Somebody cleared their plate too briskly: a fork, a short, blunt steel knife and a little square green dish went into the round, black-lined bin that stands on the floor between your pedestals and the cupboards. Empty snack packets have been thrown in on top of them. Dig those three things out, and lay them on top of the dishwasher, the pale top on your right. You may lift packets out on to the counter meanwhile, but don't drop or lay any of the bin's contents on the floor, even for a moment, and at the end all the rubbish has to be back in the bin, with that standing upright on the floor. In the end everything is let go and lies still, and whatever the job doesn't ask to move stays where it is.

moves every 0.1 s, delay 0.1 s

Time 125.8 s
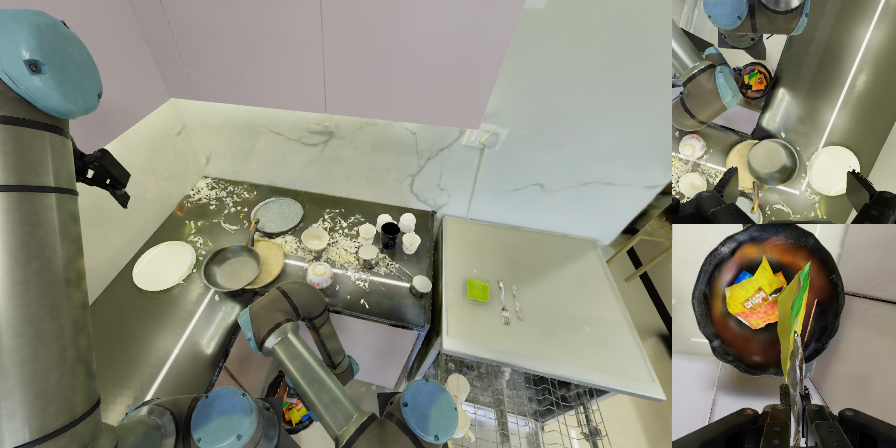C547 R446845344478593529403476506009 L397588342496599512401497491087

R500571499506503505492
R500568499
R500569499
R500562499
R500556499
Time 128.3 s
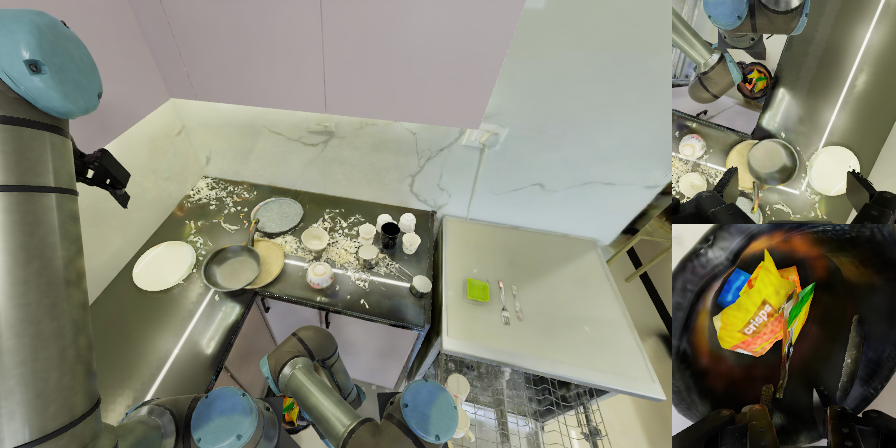C547 R450879338474590535405470509041 L397588342496599512401497491087

R496428496485500490513
R495426497485500489525
R496427496485500490514
R497434497486500491522
R497440497487500492510
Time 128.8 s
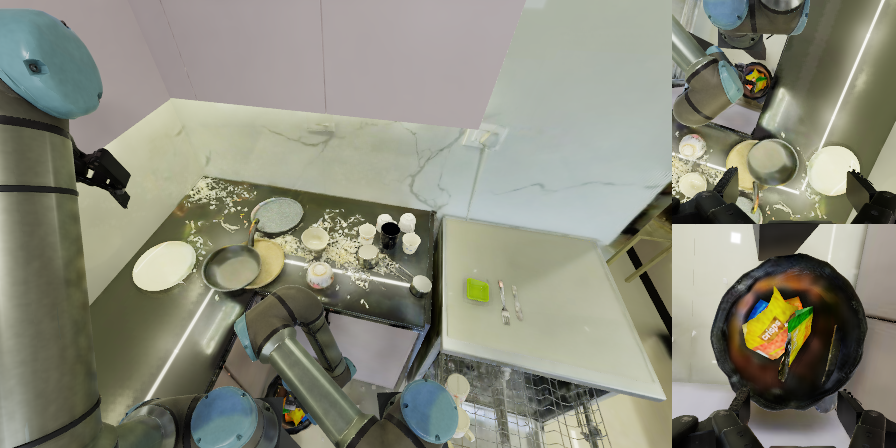C547 R449846335490599513402489513072 L397588342496599512401497491087

R497452499490500493515
R497458499492500494507
R498477499495500497506
R499489499
R500500500
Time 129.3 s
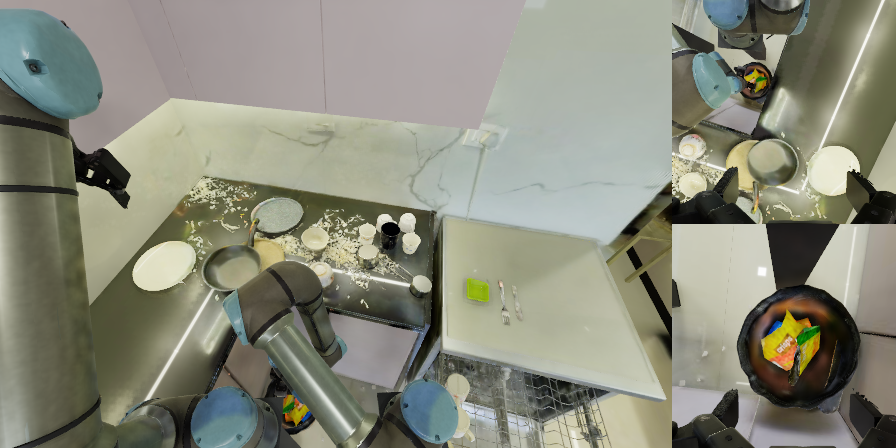C547 R448828334500600499401500514088 L397588342496599512401497491087

hold
hold
hold
hold
hold
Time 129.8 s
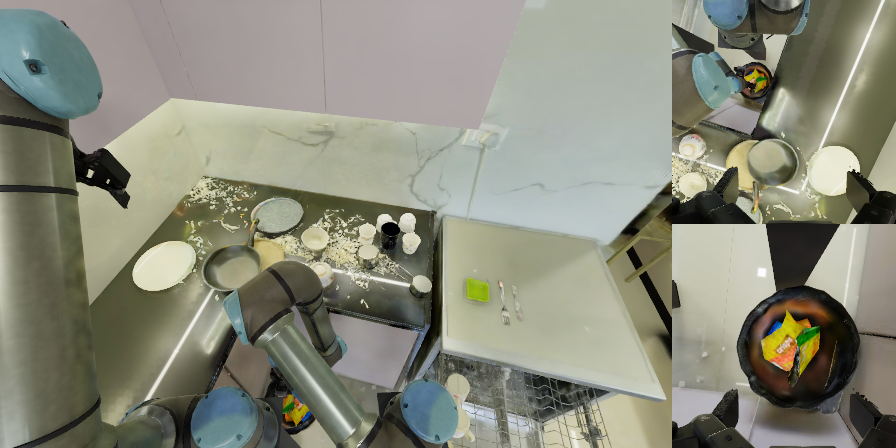C547 R448828334499600499401500514088 L397588342496599512401497491087

hold
hold
hold
hold
hold
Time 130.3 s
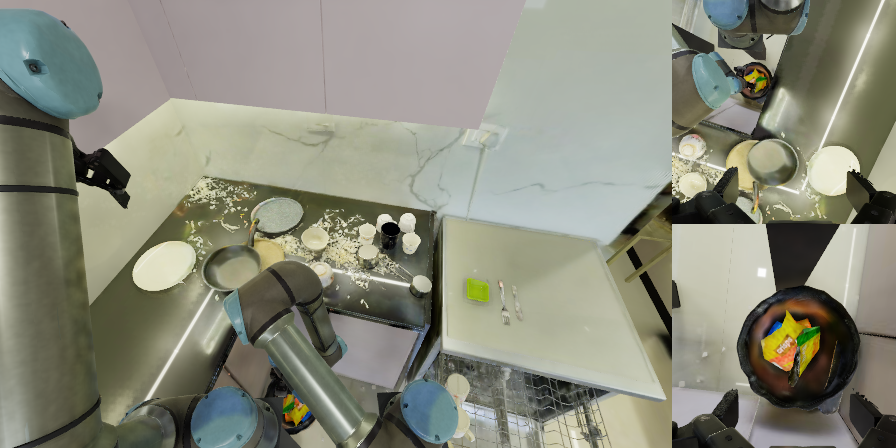C547 R448828334499600499401500514088 L397588342496599512401497491087

hold
hold
hold
hold
hold
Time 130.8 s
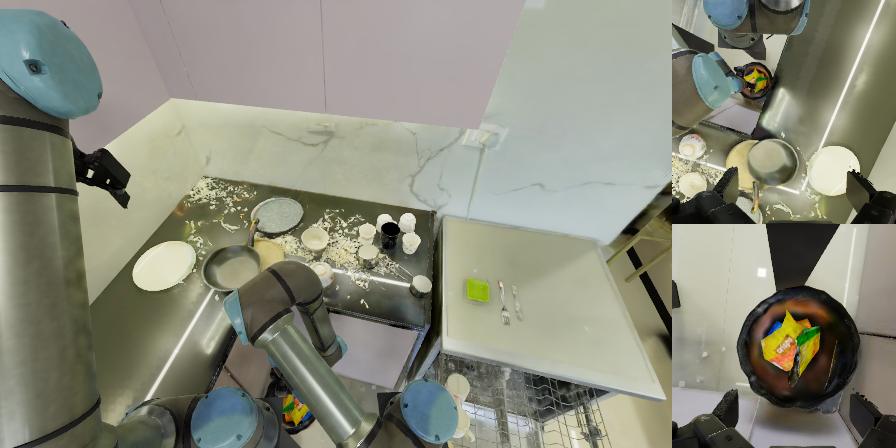C547 R448828334499600499401500514088 L397588342496599512401497491087

done
